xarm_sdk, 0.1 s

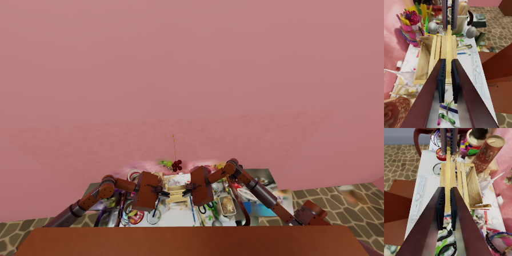R 339 29 166, -6 67 -74, 100 9 0, 7. L 333 125 165, 6 -74 -67, -100 -9 1, 7. Base. Camera 55 1 871, 75 -1 -66, -1 -100 1
right.set_servo_cartesian([339.3, 28.9, 165.6, 179.9, -42.3, 95.5])
right.set_gripper_position(68)
left.set_servo_cartesian([332.6, 125.4, 165.1, 179.1, -47.8, -84.0])
left.set_gripper_position(68)
base.move(0.0, 0.0, 0.0)

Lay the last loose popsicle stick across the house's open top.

right.set_servo_cartesian([348.4, 30.0, 165.3, 179.8, -42.3, 95.5])
right.set_gripper_position(28)
left.set_servo_cartesian([341.7, 126.5, 164.8, 179.2, -47.8, -84.0])
left.set_gripper_position(22)
